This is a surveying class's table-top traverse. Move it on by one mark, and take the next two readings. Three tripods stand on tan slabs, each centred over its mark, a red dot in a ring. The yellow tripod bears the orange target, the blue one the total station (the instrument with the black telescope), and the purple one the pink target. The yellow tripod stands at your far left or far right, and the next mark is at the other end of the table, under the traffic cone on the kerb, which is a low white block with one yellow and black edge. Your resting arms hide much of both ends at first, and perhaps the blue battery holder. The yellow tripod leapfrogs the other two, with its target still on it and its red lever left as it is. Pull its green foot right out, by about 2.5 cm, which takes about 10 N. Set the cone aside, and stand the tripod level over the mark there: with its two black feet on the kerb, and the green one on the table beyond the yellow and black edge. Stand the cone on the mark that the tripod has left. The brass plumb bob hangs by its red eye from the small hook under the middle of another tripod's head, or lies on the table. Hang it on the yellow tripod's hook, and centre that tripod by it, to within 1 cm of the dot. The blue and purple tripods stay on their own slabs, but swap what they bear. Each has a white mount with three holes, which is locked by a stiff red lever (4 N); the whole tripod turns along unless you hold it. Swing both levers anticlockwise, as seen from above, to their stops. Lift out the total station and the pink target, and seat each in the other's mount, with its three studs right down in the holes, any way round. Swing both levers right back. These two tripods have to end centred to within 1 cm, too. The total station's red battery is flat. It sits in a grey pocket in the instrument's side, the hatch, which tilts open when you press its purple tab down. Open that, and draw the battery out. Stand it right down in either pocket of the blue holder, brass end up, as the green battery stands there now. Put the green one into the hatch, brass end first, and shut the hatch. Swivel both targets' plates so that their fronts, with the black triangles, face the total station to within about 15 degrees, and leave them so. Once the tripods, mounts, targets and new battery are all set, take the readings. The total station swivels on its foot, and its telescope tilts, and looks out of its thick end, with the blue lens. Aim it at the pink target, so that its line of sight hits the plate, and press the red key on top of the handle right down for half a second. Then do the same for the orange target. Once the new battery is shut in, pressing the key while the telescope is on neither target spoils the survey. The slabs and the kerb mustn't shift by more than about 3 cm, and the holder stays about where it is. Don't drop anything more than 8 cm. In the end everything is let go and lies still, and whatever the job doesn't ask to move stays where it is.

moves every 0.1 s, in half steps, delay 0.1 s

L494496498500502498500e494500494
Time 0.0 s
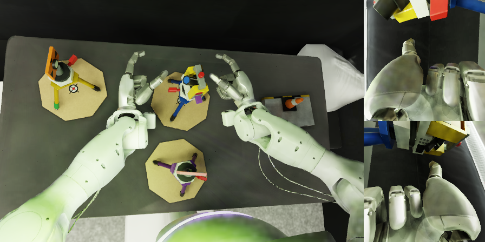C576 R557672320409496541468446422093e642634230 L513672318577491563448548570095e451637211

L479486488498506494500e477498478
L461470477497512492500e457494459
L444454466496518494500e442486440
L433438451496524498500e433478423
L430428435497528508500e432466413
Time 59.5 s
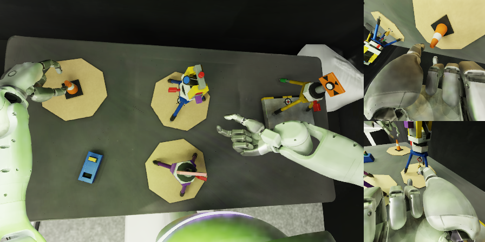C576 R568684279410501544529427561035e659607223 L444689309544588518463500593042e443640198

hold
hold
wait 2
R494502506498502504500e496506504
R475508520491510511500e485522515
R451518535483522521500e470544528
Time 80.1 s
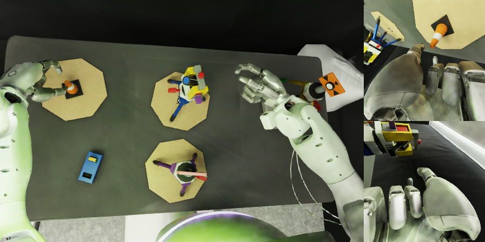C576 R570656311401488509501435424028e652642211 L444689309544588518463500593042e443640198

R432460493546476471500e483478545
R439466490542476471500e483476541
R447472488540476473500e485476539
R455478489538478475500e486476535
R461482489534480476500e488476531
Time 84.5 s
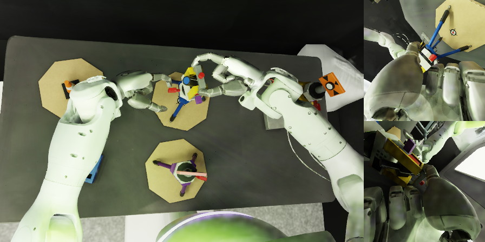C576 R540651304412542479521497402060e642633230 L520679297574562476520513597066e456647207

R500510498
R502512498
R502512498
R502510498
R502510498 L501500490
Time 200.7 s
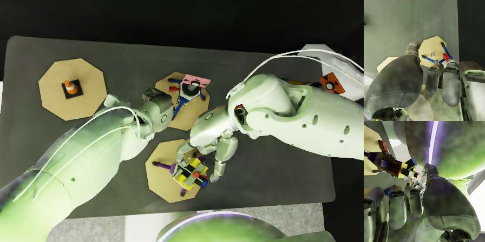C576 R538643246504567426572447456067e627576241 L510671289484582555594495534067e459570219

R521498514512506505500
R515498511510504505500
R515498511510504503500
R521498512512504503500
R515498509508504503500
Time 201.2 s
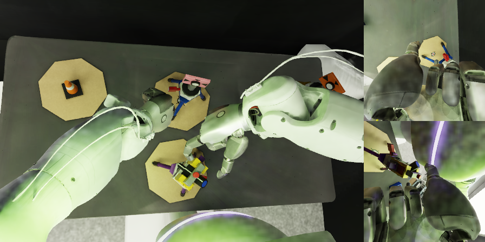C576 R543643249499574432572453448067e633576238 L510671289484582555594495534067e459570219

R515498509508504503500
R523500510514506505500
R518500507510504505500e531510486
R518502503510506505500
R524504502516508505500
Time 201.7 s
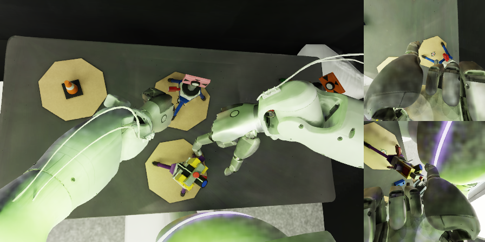C576 R548643250493580441571462440067e641576233 L510671289484582555594495534067e459570219

R518500503512506505500
R514504497512506505500
R515510493516508507500
R510506497512506507500
R506506496508504505500
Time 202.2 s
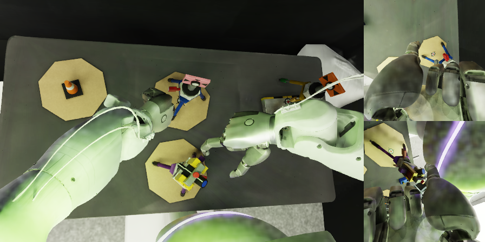C576 R552644250486586451569473433067e650578227 L510671289484582555594495534067e459570219

R505510492510504505500
R507512492510506507500
R506510494508506507500
R502508494506504504500
R502510496506502502500
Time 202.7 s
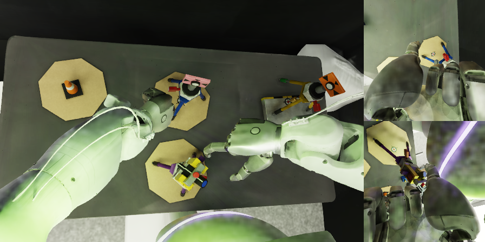C576 R553647248480589458567481428067e655581223 L510671289484582555594495534067e459570219

R502510498506502502500
R502508496
R502506496504502502500
R500506498
R500506498502502502500
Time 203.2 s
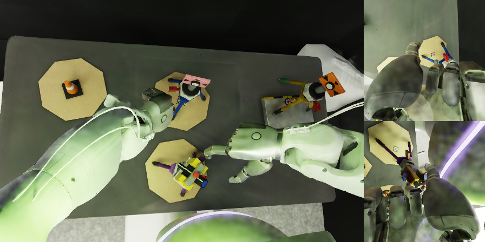C576 R554649247478590462566486427067e657583222 L510671289484582555594495534067e459570219

R502506498
R502506500502502502500
R500506498504502502500
R500506498504502502500
R502504498
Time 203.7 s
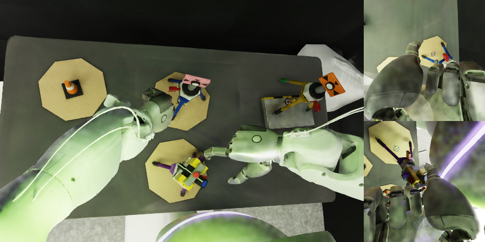C576 R554651246475590465566489425067e658584221 L510671289484582555594495534067e459570219

R502506498502502502500
R500506498504502502500
R500506498
R502506498502502502500
hold
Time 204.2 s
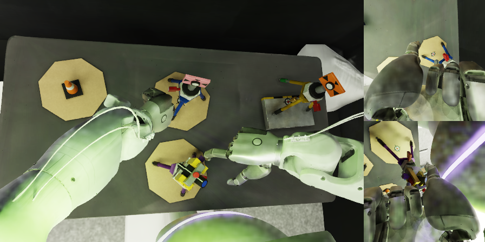C576 R554652245474591467565491424067e659585220 L510671289484582555594495534067e459570219

hold
hold
hold
R496508498
R492518495
R492522495500502500500
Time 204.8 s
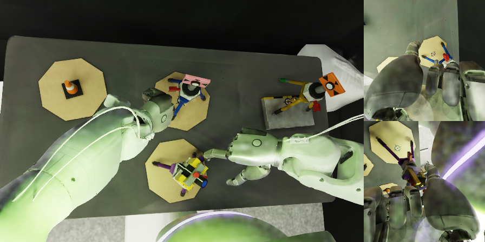C576 R554654245473591468564492424067e659586220 L510671289484582555594495534067e459570219

R492520495
R496516496
R500512498
R500510500
R500510500
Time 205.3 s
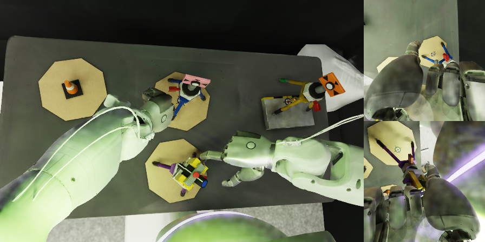C576 R553658244472591468564492423067e658587222 L510671289484582555594495534067e459570219

R504508502494500506500
R508506505487500509500
R508508507487500511500
R508508507487500511500
R508508505485500511500
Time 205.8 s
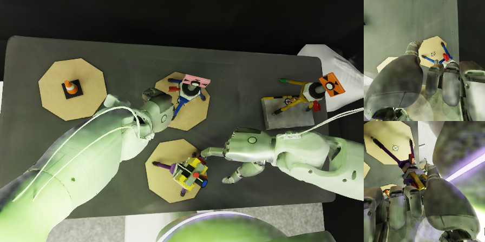C576 R554660246466586461564491424067e658589222 L510671289484582555594495534067e459570219

R508508505487500511500
R508510505487500511500
R506510506487500511500
R506510506487500511500
R506508504487500511500
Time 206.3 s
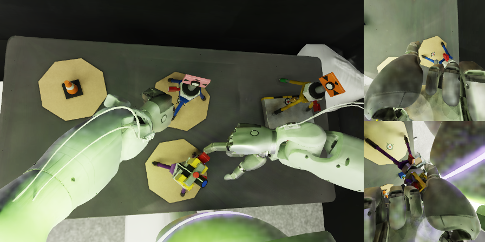C576 R556662248457576451565489425067e659593223 L510671289484582555594495534067e459570219

R504506502494500506500
R502506502494500506500
R502506502491500507500
R502506502492500505500
R502506502494500506500
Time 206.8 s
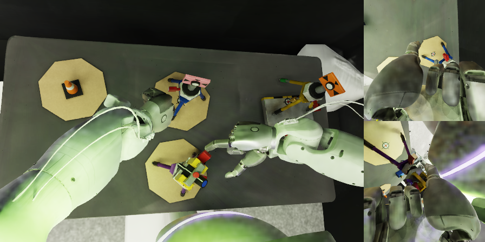C576 R557664249452569445566487426067e658595224 L510671289484582555594495534067e459570219

R502506500493500508500e504522498
R502506500491500507500e504524498
R504508500494500504500
R502506500496500504500
R500506500494500506500
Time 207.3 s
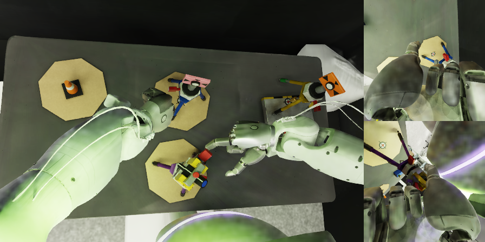C576 R557665249448563442567487427067e658599225 L510671289484582555594495534067e459570219

R500506502491500507500
R502504502494500506500
R502506500496500504500e502522496
R500506500494500506500e502526496
R502508500492500505500
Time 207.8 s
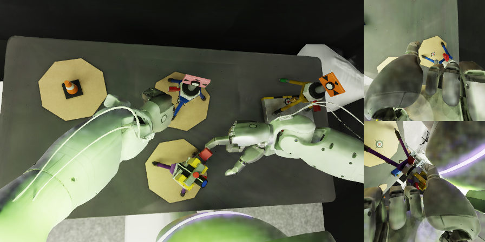C576 R558667250445556438567486427067e657602225 L510671289484582555594495534067e459570219

R502506500494500506500
hold
hold
hold
hold
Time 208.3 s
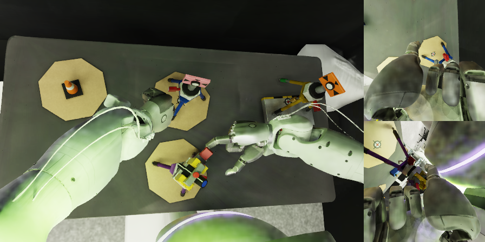C576 R558668250443552436568485428067e657604225 L510671289484582555594495534067e459570219

R500488504504500496500
R501478508509500491500
R505482508507500492500
R509484511502500498475
R513482513500500500475
R511486511500500500492e509510489
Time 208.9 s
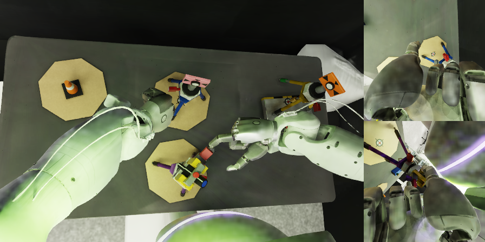C576 R560663252446557438567485427043e658602224 L510671289484582555594495534067e459570219

R501490514e504514496
R495494520502502500500
R495496512
R493494510
R491492515
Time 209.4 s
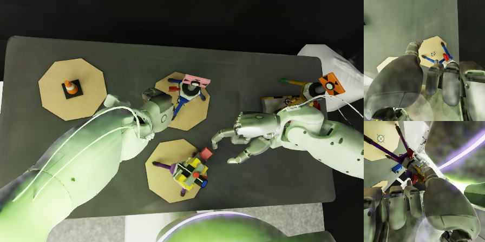C576 R559661255445558439567486427043e659603224 L510671289484582555594495534067e459570219

R493494512
R491490509e498512502
R489486513e496514504
R487488509498500502500
R482488503500498504500
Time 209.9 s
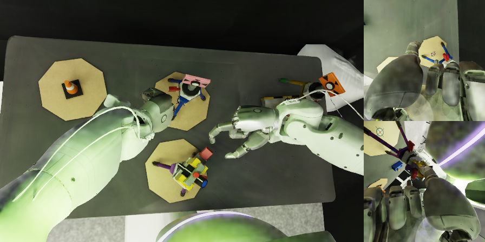C576 R556658259445558439567487427043e657604225 L510671289484582555594495534067e459570219

R486494499
R492498499502500504500
R494500500
R494500500502498502500
R492500499502498504500e500520500
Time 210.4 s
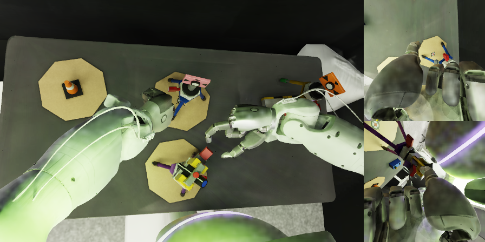C576 R553656259444557439568490427043e656605227 L510671289484582555594495534067e459570219

R494500500e500522496
R496502500
R496500500502498502500
R494500500
R494500500502498504500
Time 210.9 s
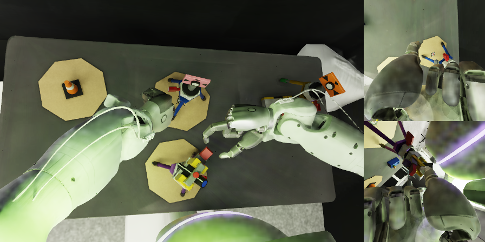C576 R552656259443556439569492428043e656608227 L510671289484582555594495534067e459570219

R494500500
R494500500e500518498
Re502516496
hold
hold
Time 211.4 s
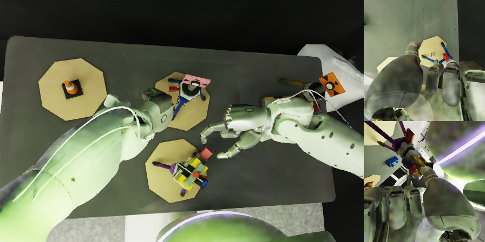C576 R550656259443555439570494429043e655610227 L510671289484582555594495534067e459570219

hold
R498506498500500502500
R496510496498500504500
R494510494
R494508494498500502500
R496506494
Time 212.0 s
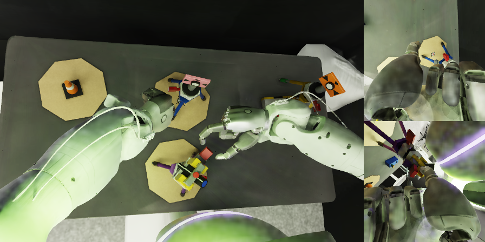C576 R549658258442554439570494429043e655612227 L510671289484582555594495534067e459570219

R496506494498500502500e500518496
R496506496e500522494
R498506496498500502500
R498504496
R496504496
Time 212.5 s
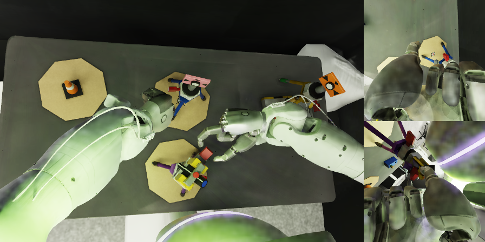C576 R549659256441552438570494429043e655615227 L510671289484582555594495534067e459570219

R496506496498500502500
R496506496
R496504496498500502500
R496504496e500518496
R496504498500500502500e500520494
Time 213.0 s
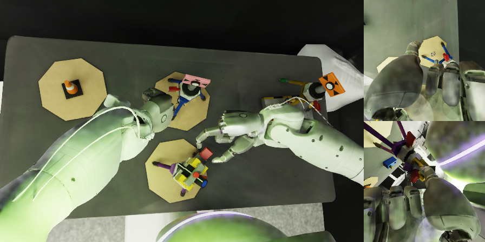C576 R548661255441550437570494429043e654616227 L510671289484582555594495534067e459570219

R498506498
R498500498498500502489
R498496498500500502489
R498498498500500500476
R500500500500500500480
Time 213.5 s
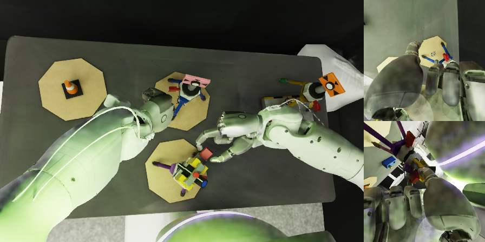C576 R547661255440549437570494429027e654618226 L510671289484582555594495534067e459570219

R500500500500500500493
R500500500500500500493
R500500500500500500493
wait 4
R507492509
R513486515
R509492511
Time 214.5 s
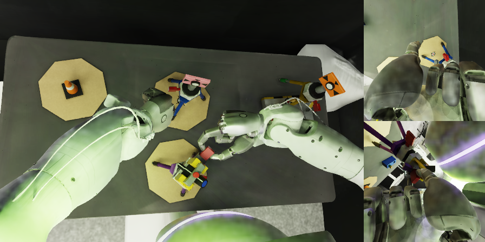C576 R548660256440549437570494429022e655618226 L510671289484582555594495534067e459570219

R509492511
R513486515
R509490509
R509490509e502510494
R513486515e502512494
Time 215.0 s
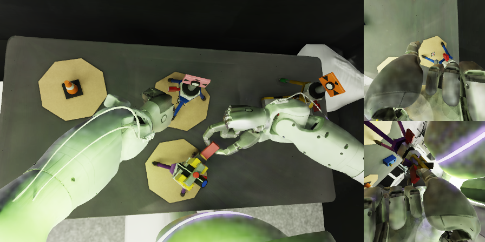C576 R551657259440549437570494429022e655617226 L510671289484582555594495534067e459570219

R509494511
hold
hold
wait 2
R496494498490500503490 L498492506
R492490497479502509490 L493484512
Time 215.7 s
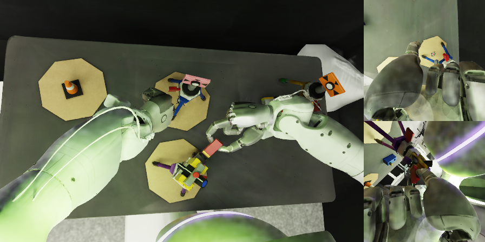C576 R552656261440548436570493429022e655618225 L510671290484582555594495534067e459570219

R486488505473504512490 L496490506
R483488511469504512490
R481490513471504514490
R481492517475504514490e478540504
R487496511483502509490e484536499
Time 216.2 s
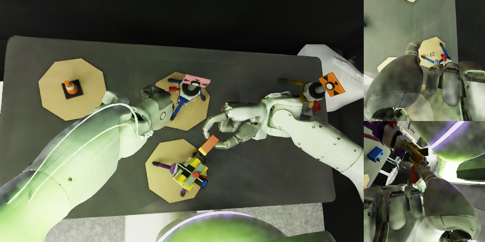C576 R548653263433523429569483429022e652622227 L509669291484582555594495534067e459569218

R485500509483502509490
R481498517479502513490
R485498511485502509490
R485498509483502509490e482536495
R479500515477504514490e472548494
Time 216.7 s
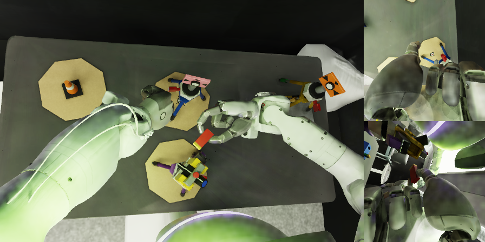C576 R544652267430503429569478431022e646630228 L509669291484582555594495534067e459569218

R483502509483502511490
R483502507481502511490
R477502508475504516490
R484502503485502509490e479540486
R484502497485500507490e481544481
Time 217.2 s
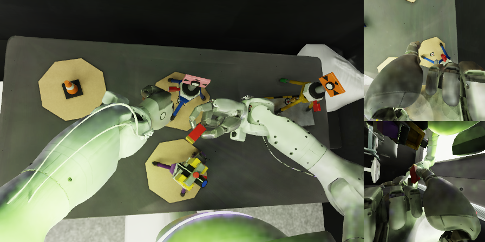C576 R540652269429483432570473434022e641638228 L509669291484582555594495534067e459569218

R480506497477502512490
R482504497481502511490
R484504497485500509490
R484504495485500509490e481534481
R484502493485502507490e482536475
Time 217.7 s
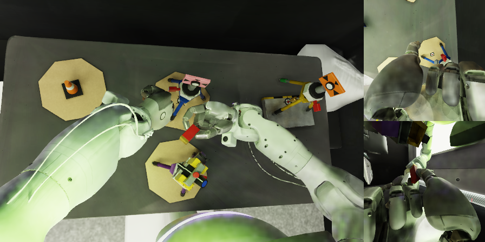C576 R535653269430466437572469437022e636646224 L509669291484582555594495534067e459569218

R486504493487502507490
R488502495490500505490
R490502497490500505490 Le508494503
R490502495490500505490e485522483 Le508494503
R490500495492500503490e485524481
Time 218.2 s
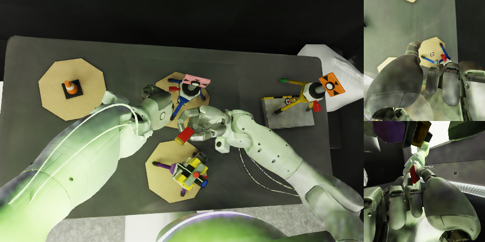C576 R532654268432455442573467440022e633652221 L509669291484582556594495534067e460569219

R490502495494500504490
R492500495494500504490
R494500498
R494500498496500502490
R494500498494500502490e489514487
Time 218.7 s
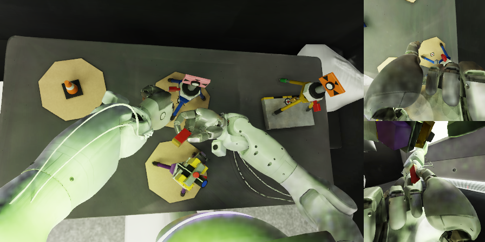C576 R530654267433450444574465442022e630655218 L509670291484582555594495534067e460569219

R492500497494500502490e487516485
R492500495494498504490
R494500498496498504490
R494502498496500502490
R492500497494500502490
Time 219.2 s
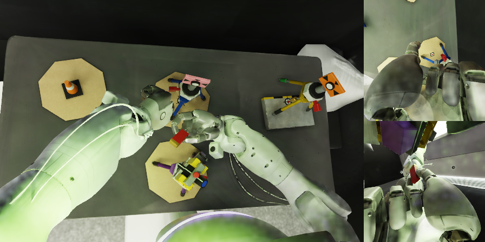C576 R529654266435446446575464445022e628658216 L509669291484582555594495534067e460569219

R492500497494500502490
R494500498496500502490
R496500498
Re495508492
Re495508492
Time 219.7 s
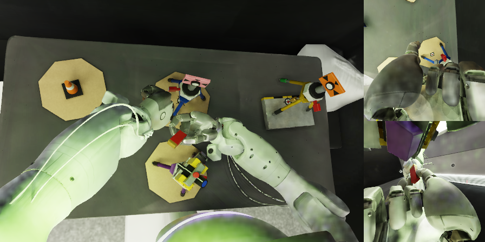C576 R528654265436444448576463446022e628659215 L509669291484582555594495534067e460569219

hold
hold
hold
hold
L502498502498498496500e492506497
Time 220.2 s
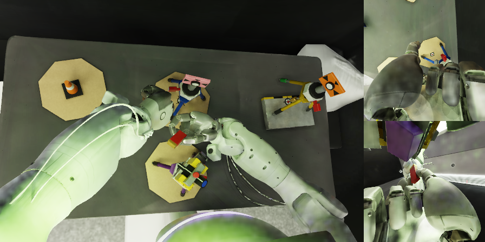C576 R527654265436444448576463446022e627659214 L509669291484582555594495534067e459569218

L504492504491490489500e470520492
L502482506481480481500e447538484
L494470506474472470500e430552473
L480456501467470462500e423562461
L464442495465470457500e421566448
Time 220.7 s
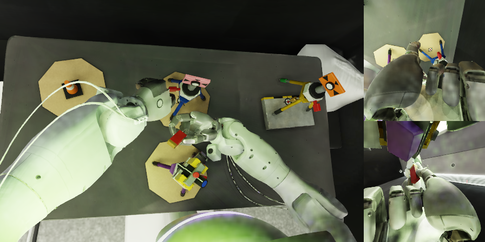C576 R527654265436444448576463446022e627659214 L509662291496593536583484553067e447579212

L451432491467474456500e430562441
L443432486471480458500e444552442
L449442486480486465500e459540449
L467464490489492479500e476524468
L484488495494496494500e491508487
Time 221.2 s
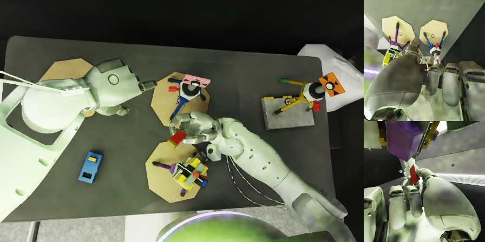C576 R527654265436444448576463446022e627659214 L498647289523596516566473570067e433591201

L496500498
hold
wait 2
L504504498502502498500e498504498
L515514491505502490500e494514496
L529526480505504482500e491526489
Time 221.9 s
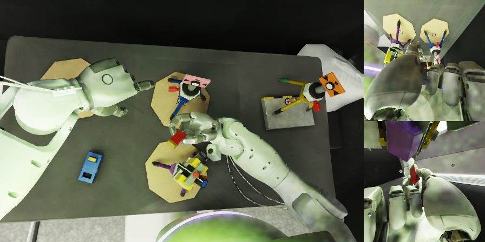C576 R527654265436444448576463446022e627659214 L497647288526595516564470570067e432593199

L542532469508504476500e489538485
L549530457510502469500e486544477
L550524449511500463500e484546469
L546516445511498459500e485546463
L540504441511494457500e485542457
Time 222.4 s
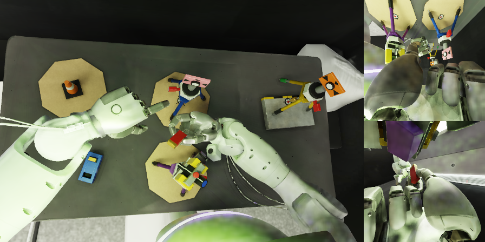C576 R527654265436444448576463446022e627659214 L511654276556579524551444565067e428604192

L532492438511490457500e487534453
L520482441509488459500e489526453
L512476447507486462500e491518455
L503474454506486466500e493512459
L499476462504488470500e494508466
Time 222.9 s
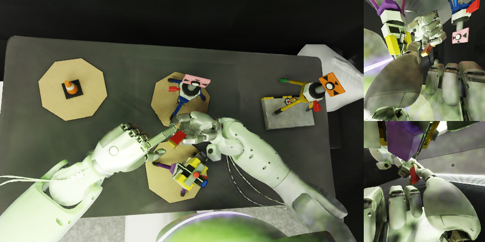C576 R527654265436444448576463446022e627659214 L517649262576553537521425563067e426611181

L496480472504492478500e496504476
L497488484501496488500e497500486
L498496494e498498494
hold
hold
